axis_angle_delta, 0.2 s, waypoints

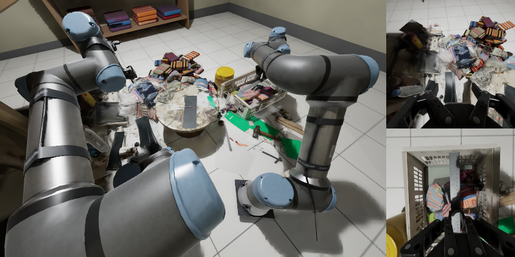R 778 -423 -34, 6 -8 -99, -81 -58 0, 26. L 398 380 191, 42 23 -88, 46 -89 -1, 88. Camera -116 -13 578, 57 8 -82, 8 -100 -4

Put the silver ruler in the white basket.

right position: 0.2 -0.8 -8.5; rotation: -0.02 0.58 -0.81 0.5; gripper: 0.0
left position: 0.0 0.0 0.0
